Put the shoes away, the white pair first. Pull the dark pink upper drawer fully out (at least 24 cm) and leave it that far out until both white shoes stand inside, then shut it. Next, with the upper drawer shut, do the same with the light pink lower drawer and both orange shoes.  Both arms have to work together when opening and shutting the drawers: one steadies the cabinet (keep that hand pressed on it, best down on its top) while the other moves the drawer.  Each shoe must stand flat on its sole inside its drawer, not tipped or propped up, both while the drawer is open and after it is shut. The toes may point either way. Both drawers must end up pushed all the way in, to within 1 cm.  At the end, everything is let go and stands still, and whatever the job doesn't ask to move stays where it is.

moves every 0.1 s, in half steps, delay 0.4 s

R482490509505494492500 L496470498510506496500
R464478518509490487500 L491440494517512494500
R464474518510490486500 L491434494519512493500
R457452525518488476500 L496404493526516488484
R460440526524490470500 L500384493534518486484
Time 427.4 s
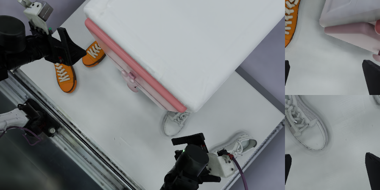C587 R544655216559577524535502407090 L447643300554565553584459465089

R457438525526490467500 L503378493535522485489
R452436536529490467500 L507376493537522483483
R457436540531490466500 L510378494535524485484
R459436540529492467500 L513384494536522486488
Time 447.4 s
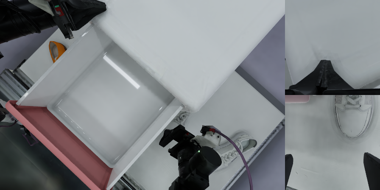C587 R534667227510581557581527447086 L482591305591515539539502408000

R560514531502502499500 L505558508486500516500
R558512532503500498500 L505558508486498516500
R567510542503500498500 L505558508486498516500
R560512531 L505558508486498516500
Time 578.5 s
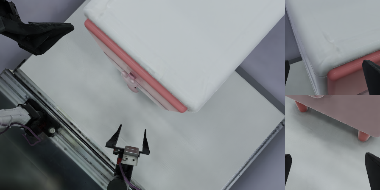C587 R493668233519518596598500480089 L464580300592500539539498408089

R499494503 L506516510
R499494503 L503512508
R499494503 L499508503
R499494503 L498504501
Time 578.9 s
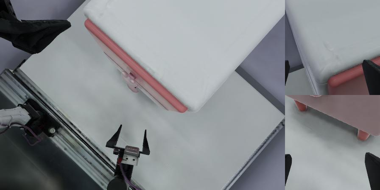C587 R493668233520519596598500480089 L465577300592496539539499408089

R499494503 L498504501
R499494503 L498504501
R499494503 L498504501
R499494503 L498504501
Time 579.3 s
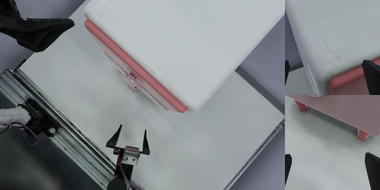C587 R493668233520519596598500480089 L466578301592497539539499408090

R499494503 L498504501
R499494503 L499504498
R499494503
hold
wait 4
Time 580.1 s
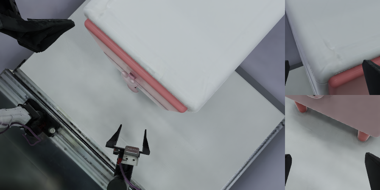C587 R493667233520518596598500480089 L465578301592498539539499408090

hold
hold
hold
hold
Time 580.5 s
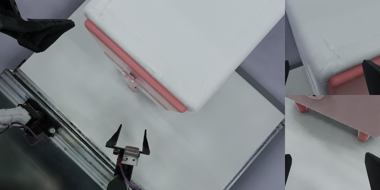C587 R493667233520518596598500480089 L465579301592498539539498408090

hold
hold
hold
hold
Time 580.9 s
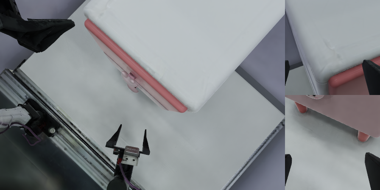C587 R493667233520518596598500480089 L465579301592498539539498408090

hold
hold
hold
hold
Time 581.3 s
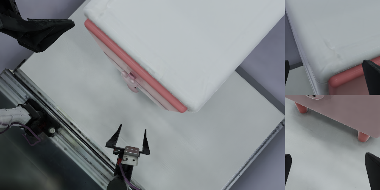C587 R493667234520518596598500480089 L465579301592498539539498408090

done
